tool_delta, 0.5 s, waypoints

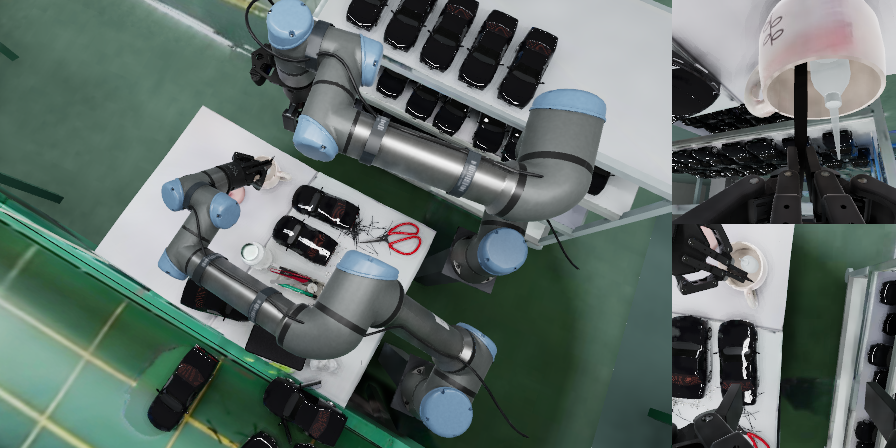R -70 855 437, 0 100 0, 39 -1 92, 87. L -201 1096 392, 59 64 48, -63 0 77, 7. Camera 1212, 0 98 19, 100 0 0

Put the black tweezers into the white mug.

R500500500500500500499 L519500517500500500493
